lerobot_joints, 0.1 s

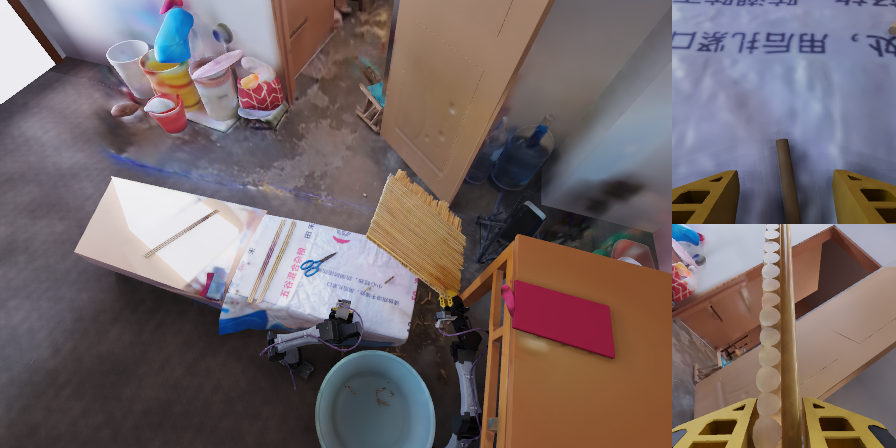R joints 27 117 118 24 -26 -54, 487 -68 520, 52 76 38, 14 -52 84, 17. L joints -49 78 91 -79 -48 -58, 265 278 326, 74 28 -61, 34 -94 -3, 44. Camera -134 70 1772, 45 28 -85, 52 -85 0
{"right_j1.pos": 27.1, "right_j2.pos": 117.0, "right_j3.pos": 118.4, "right_j4.pos": 23.7, "right_j5.pos": -26.2, "right_j6.pos": -54.0, "right_grip.pos": 19, "left_j1.pos": -49.1, "left_j2.pos": 78.3, "left_j3.pos": 91.3, "left_j4.pos": -79.4, "left_j5.pos": -47.8, "left_j6.pos": -57.6, "left_grip.pos": 47}

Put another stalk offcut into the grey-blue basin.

{"right_j1.pos": 27.1, "right_j2.pos": 117.0, "right_j3.pos": 118.4, "right_j4.pos": 23.7, "right_j5.pos": -26.2, "right_j6.pos": -54.0, "right_grip.pos": 0, "left_j1.pos": -49.0, "left_j2.pos": 77.2, "left_j3.pos": 90.2, "left_j4.pos": -78.3, "left_j5.pos": -45.6, "left_j6.pos": -56.6, "left_grip.pos": 36}
